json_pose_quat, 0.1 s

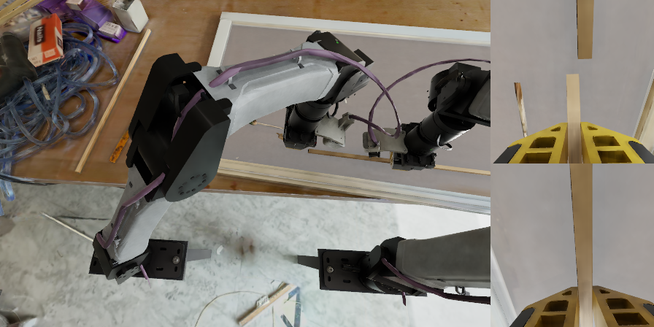R 248 -333 17, -2 -2 -100, 100 -10 -2, 9. L 281 -87 43, 1 9 -100, -99 11 0, 8. Camera 27 -8 545, 35 6 -93, 5 -100 -4
{"right": {"position": [0.248, -0.333, 0.017], "rotation": [0.002, 0.741, 0.671, -0.015], "gripper": 0.009}, "left": {"position": [0.281, -0.087, 0.043], "rotation": [0.034, -0.666, 0.744, 0.029], "gripper": 0.008}}

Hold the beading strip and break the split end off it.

{"right": {"position": [0.249, -0.330, 0.017], "rotation": [-0.005, 0.742, 0.671, -0.004], "gripper": 0.000}, "left": {"position": [0.279, -0.084, 0.041], "rotation": [0.041, -0.666, 0.744, 0.039], "gripper": 0.000}}
